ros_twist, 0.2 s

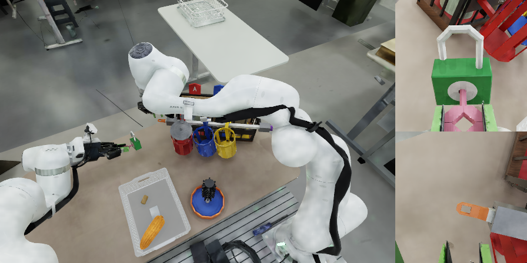R 638 -76 249, 17 -6 -98, -27 -96 1, 22. L 618 101 139, 3 -90 -43, -88 -23 42, 32. Camera 21 49 943, 53 -27 -80, -45 -89 0

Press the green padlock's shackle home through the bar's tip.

right_twist: {linear: {x: 0.000, y: 0.000, z: 0.000}, angular: {x: 0.00, y: 0.00, z: 0.00}}
right_gripper: {position: 0.022}
left_twist: {linear: {x: 0.059, y: -0.112, z: 0.007}, angular: {x: -0.22, y: -0.48, z: -0.47}}
left_gripper: {position: 0.000}
